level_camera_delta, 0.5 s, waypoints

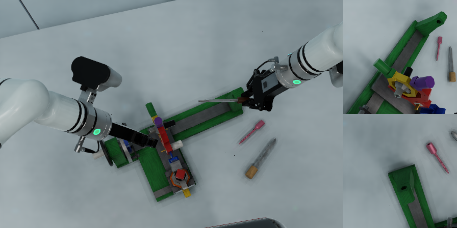R 164 875 281, -38 92 -5, 7 -2 -100, 13. L -52 879 192, 55 83 -2, 75 -51 -43, 25. Camera 1063, 0 96 27, 100 0 0

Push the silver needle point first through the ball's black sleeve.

R459614522505465510487 L500500500500500500499
